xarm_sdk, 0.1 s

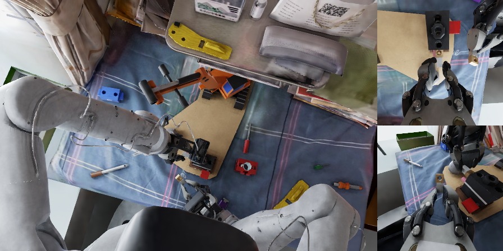R 211 19 62, 48 85 -24, 87 -49 0, 13. L 300 51 84, -3 -45 -89, -100 7 0, 13. Camera 218 8 1192, 16 4 -99, 27 -96 0
right.set_servo_cartesian([211.0, 18.9, 62.4, 179.0, -76.2, 61.7])
right.set_gripper_position(93)
left.set_servo_cartesian([300.3, 50.9, 83.6, 179.8, -26.7, -93.7])
left.set_gripper_position(93)

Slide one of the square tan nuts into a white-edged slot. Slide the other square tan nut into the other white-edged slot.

right.set_servo_cartesian([210.8, 18.9, 62.4, 178.9, -76.1, 61.7])
right.set_gripper_position(0)
left.set_servo_cartesian([299.5, 42.3, 83.7, 179.8, -26.9, -93.7])
left.set_gripper_position(0)
